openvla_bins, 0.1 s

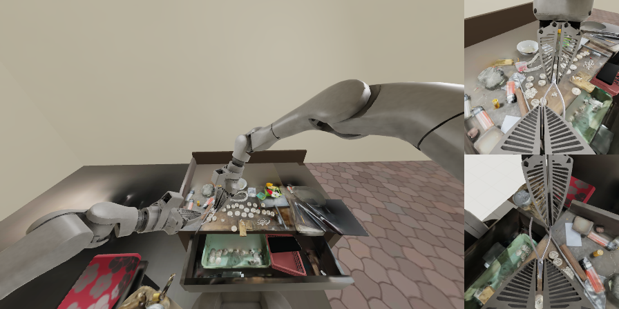R -69 256 631, -38 90 23, -61 -43 67, 10. L -150 272 595, 52 32 80, 70 39 -61, 3. Base. Camera 661, -2 -84 -55

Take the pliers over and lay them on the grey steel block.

128 128 128 128 128 128 0 128 128 128 128 128 128 43 128 128 128
